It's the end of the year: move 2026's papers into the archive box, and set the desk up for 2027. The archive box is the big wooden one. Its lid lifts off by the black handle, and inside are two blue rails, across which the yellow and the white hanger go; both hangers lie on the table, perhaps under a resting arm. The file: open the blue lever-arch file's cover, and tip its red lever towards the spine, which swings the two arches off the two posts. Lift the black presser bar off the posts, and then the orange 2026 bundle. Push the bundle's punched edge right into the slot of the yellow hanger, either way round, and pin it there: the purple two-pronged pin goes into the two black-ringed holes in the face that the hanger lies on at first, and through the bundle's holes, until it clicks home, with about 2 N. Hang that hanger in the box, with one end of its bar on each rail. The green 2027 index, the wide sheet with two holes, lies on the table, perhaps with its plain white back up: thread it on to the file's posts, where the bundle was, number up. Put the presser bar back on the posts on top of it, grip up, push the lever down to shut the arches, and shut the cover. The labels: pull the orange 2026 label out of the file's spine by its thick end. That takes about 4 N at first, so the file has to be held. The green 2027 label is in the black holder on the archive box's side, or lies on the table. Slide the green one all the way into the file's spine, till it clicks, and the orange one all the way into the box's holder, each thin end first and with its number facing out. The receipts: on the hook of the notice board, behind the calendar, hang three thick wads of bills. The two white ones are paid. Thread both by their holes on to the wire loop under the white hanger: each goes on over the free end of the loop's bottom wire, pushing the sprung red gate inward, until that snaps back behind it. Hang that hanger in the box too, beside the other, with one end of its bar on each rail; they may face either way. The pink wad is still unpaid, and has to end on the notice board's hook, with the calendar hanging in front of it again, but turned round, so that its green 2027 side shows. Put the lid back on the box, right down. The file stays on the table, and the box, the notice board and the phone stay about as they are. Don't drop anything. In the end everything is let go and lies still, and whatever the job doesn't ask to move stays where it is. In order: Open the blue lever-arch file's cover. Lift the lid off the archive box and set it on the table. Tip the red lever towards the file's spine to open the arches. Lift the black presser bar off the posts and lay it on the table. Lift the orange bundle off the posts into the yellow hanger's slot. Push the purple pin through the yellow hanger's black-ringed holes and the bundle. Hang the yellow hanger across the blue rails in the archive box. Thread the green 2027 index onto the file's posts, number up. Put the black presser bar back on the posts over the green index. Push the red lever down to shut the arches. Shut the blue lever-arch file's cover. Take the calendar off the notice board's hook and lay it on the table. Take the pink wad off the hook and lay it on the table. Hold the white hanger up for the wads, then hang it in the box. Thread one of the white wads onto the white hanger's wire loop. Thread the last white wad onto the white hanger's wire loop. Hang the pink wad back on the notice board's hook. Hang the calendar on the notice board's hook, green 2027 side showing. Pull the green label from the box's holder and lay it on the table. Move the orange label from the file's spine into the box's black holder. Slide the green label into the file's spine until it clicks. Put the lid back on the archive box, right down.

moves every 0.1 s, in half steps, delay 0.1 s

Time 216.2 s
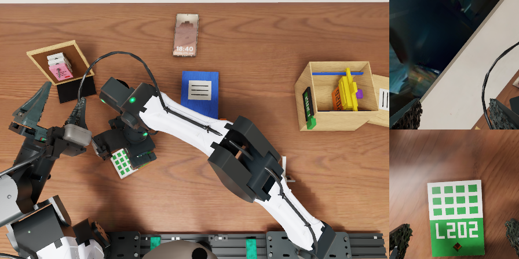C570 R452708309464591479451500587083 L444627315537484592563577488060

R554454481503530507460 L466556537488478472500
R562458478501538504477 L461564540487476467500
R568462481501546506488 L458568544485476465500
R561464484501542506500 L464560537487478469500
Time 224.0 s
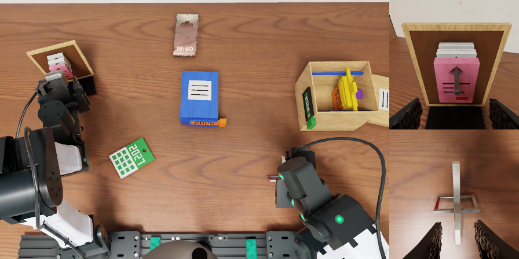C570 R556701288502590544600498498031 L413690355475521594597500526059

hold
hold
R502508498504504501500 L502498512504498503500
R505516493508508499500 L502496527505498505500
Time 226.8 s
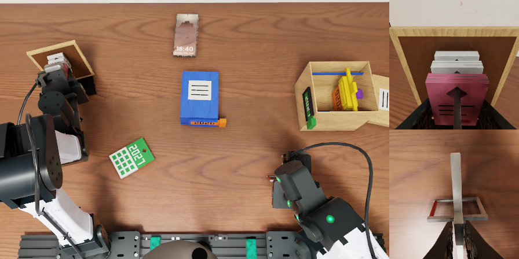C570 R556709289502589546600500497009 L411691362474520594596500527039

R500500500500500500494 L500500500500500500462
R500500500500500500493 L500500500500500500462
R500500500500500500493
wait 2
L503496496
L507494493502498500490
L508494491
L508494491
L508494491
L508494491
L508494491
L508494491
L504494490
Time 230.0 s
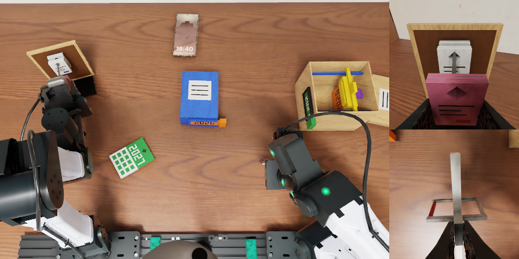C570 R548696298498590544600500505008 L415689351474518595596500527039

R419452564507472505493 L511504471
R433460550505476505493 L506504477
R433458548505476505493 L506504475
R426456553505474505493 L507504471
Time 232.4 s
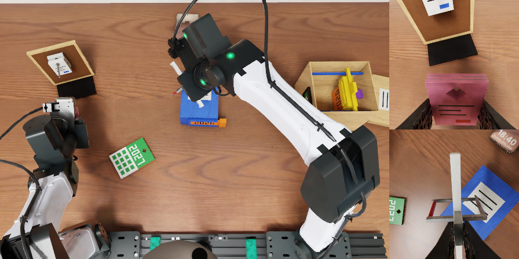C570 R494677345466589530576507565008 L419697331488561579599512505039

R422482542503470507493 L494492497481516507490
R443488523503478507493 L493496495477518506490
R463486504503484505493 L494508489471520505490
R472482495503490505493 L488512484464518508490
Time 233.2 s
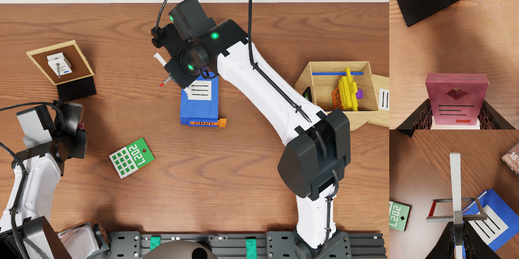C570 R486676351462589525567508574008 L420704321496587548598513484039

R488492500 L492516485462524512490
R496496501 L493518483460524510490
L493518483460524510490
L491518482460522510490
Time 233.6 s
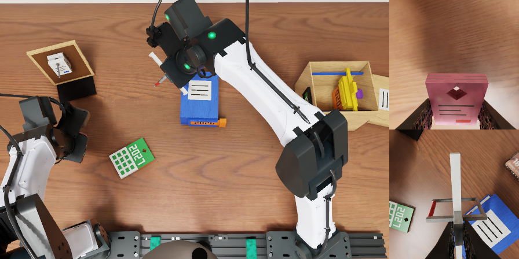C570 R484675350460588525565508575008 L420708315498596526595510471039

L491520480460522510490
L491522478458522509490
L492522476458522509490
L490520476458520509490
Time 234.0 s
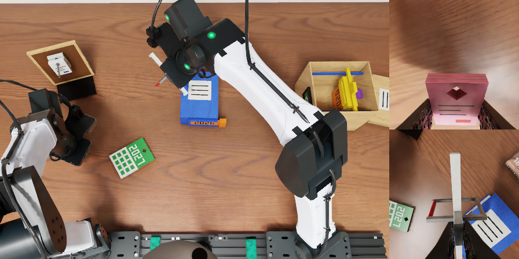C570 R484675350460588525565508575008 L420712309496600504591505459039

L488520476458516509490
L488514488470510507490
L491518494483506503490
L493518495492504501490
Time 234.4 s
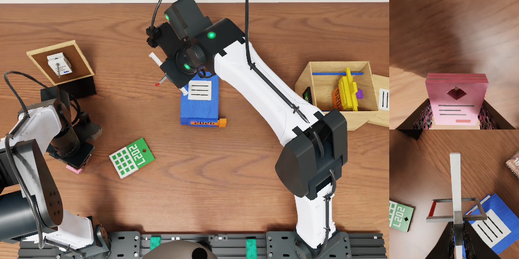C570 R484675350460588525565508575008 L420715304492598484588499453039

L497522493492504499490
L500524488492504499490
L501528482490502498490
L504528478488502498490
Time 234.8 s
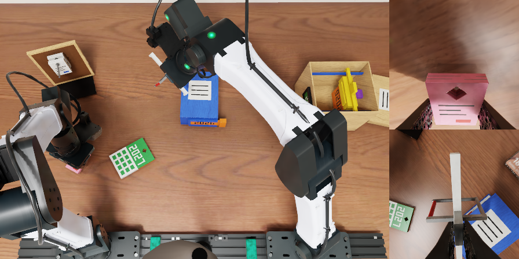C570 R484675350460588525565508575008 L419717305491598484588500452039

L503528482490502496490
L502528486494502497490
L502524488494502497490
L502520486492502497490
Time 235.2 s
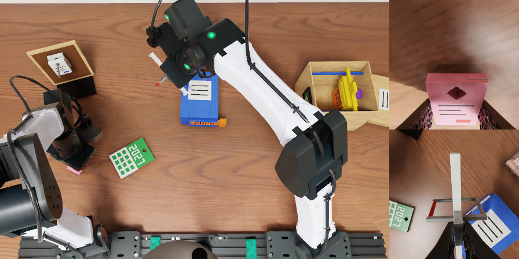C570 R484675350460588525565508575008 L419719305491598485588501452039

L502516486490502496490
L503516484490502496490
L503516484490502496490
L502514486490502496490
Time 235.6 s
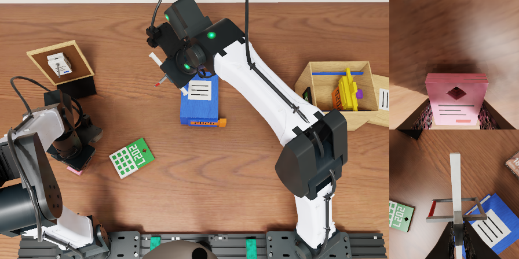C570 R484675350460588525565508575008 L419720304491598485588501452039

L502512488492500497490
L501506492
L501502496
hold
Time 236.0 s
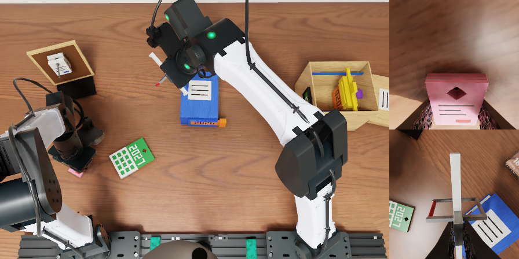C570 R484675350460588525565508575008 L419721303492598482587499451039

L502502498500500500520
L502500500500500500520
L500500498500500500518
hold
hold
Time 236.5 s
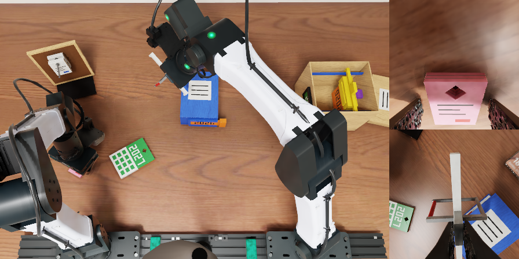C570 R484675350460588525565508575008 L419722303492598482587498451058

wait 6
L499474518506498503500
L496450534512494504500
L495442540513494504500
L494442548517496505500
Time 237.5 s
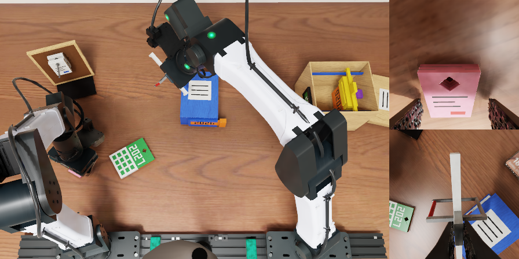C570 R484675350460588525565508575008 L420719302492598480587497452058

L504430539514496502500
L511414534512496500500
L505430545529488497500
L498458550544480493500
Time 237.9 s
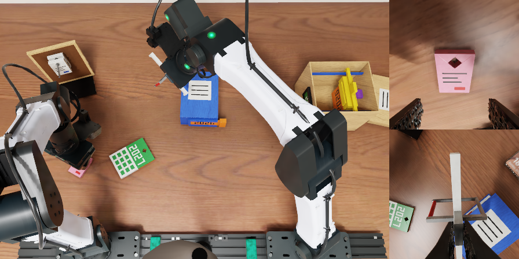C570 R484675350460588525565508575008 L420710305492598482588499452058

L500472551548476490500
L501476543547474487500
L501476543547476487500
L501472545547476487500
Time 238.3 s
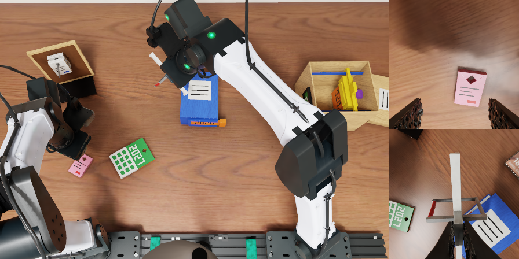C570 R484675350460588525565508575008 L419706314494600508591509460058

L501472543547476485500
L501472543547476485500
L501472543547478485500
L501472543545478485500
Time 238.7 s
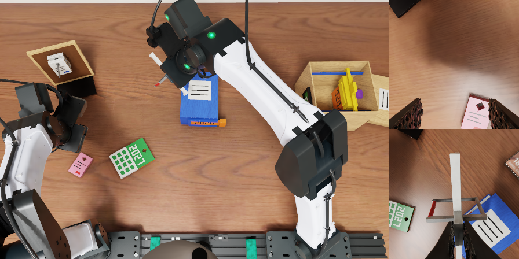C570 R484675350460588525565508575008 L418702322495594533595515472058

L499472540545478483500
L499472540545478483500
L505472541545480483500
L513472543545482483500
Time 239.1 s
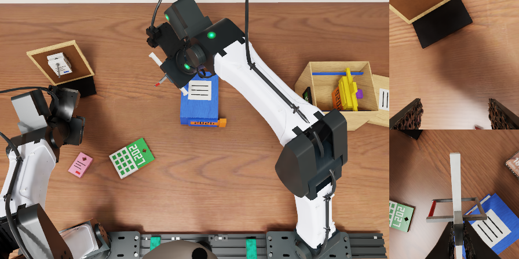C570 R484675350460588525565508575008 L417698330493582557597518485058

L506482537541480484500
L498490534539476486500
L500488536539476484500
L500490536537478484500
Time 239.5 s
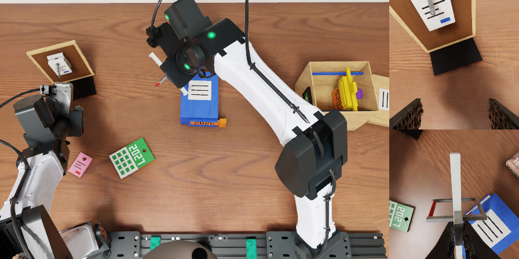C570 R484675350460588525565508575008 L416694339489563577599517500058

L496492536537478484500
L494494534537476484500
L494496534537476484500
L492496533537476482500
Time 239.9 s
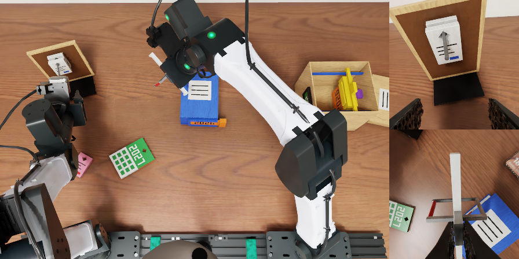C570 R484675350460588525565508575008 L416689346485541590599511512058

L490492537537476486500
L487488540538478488500
L489492531526482492500
L489498520511488492500
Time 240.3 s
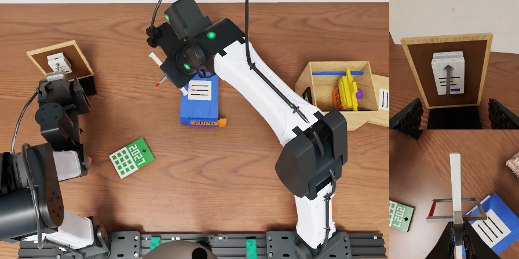C570 R484675350460588525565508575008 L415686353478519596597504522058

L485486520507492495500
L482474523511494496500
L483480532509496497500
L485492532505496497500
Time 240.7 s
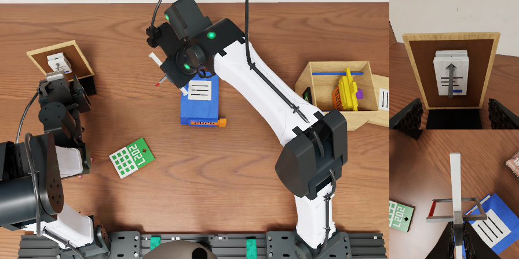C570 R484675350460588525565508575008 L414687355475518595597502525058

L485494530
L486496522503498496500
L489500518501498496500
L489502516
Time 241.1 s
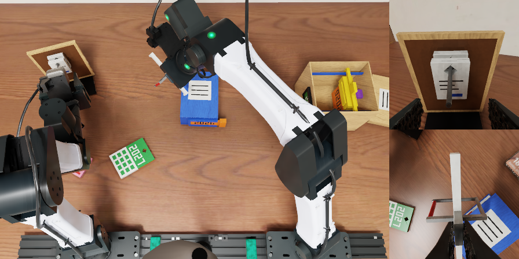C570 R484675350460588525565508575008 L414688357475519595597501525058

L487504516501496496500
L487502516
L487492516
L489488514
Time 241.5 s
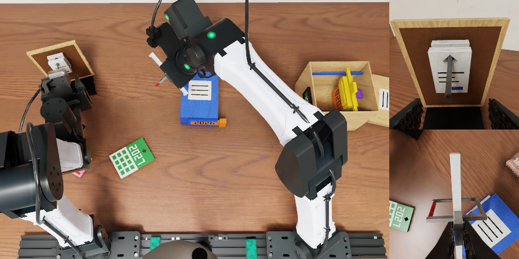C570 R484675350460588525565508575008 L414691357476522594597501525058

L489484514506498499500
L489484514506498499500
L489484514506498499500
L489484514506498499500
L490486513
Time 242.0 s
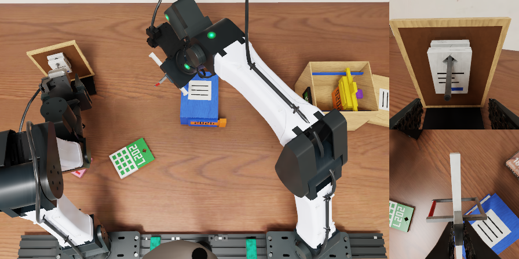C570 R484675350460588525565508575008 L414691358476522594597501525058

L491492507
L495496503
hold
hold
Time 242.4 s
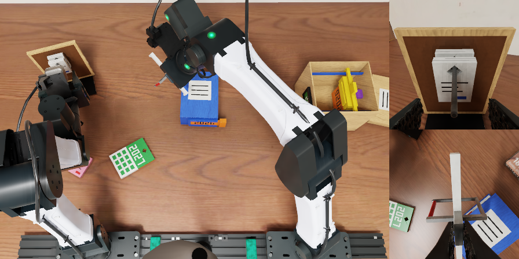C570 R484675350460588525565508575008 L412689359475520595597500526058

hold
L496502510
L493504517
L493504515
L494506511498498500500
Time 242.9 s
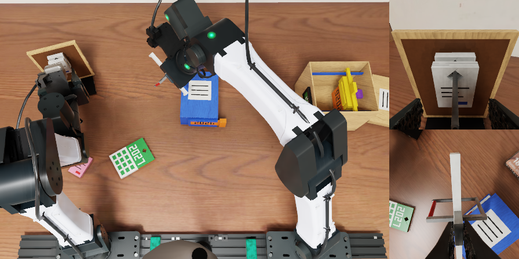C570 R484675350460588525565508575008 L412689361474520595597500526058

L494508511
L494508511
L496508512
L496506512
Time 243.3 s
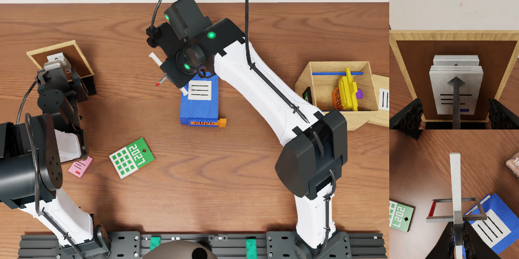C570 R484675350460588525565508575008 L411690363474520595596500526058

L498504514
L498502514
L499502508
L499504504
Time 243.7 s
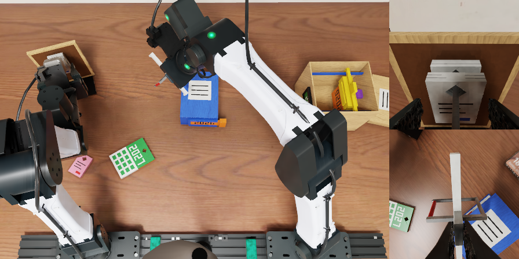C570 R484675350460588525565508575008 L410690365474520595596500526058

hold
hold
hold
hold
